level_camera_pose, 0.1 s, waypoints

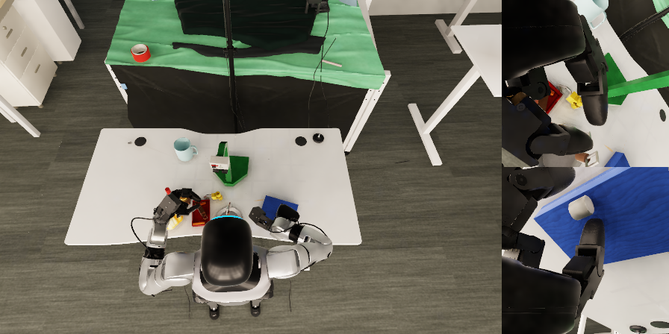R 104 1113 399, -16 99 3, 32 2 95, 38, tips 2 58 132, 0 106 127, -44 44 62. L -190 958 408, 90 42 4, 5 0 -100, 12, tips 18 -72 127, 17 -87 130, -33 -36 59. Camera 1157, 0 86 50, 100 0 0
R526778350484599503532502595038t500500500i500500500m500500500 L452739352590542504505500400012t500500500i500500500m500500500

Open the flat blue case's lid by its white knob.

R525777350484599505531500595046t500501500i500499500 L452739352590543504505500400019i500501500
